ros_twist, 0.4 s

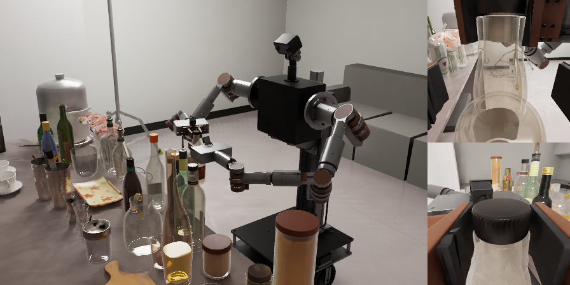R 666 59 241, 33 94 -1, 94 -33 0, 32. L 669 83 204, -6 -100 1, -100 6 0, 72. Base. Camera 1592 1538 842, -53 -77 -34, -82 57 0

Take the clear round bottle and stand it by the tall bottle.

right_twist: {linear: {x: 0.000, y: 0.000, z: 0.000}, angular: {x: 0.00, y: 0.00, z: 0.00}}
right_gripper: {position: 0.020}
left_twist: {linear: {x: -0.004, y: -0.045, z: -0.007}, angular: {x: 0.03, y: -0.01, z: 0.00}}
left_gripper: {position: 0.072}
cmd_vel: {linear: {x: 0.000, y: 0.000}, angular: {z: 0.000}}
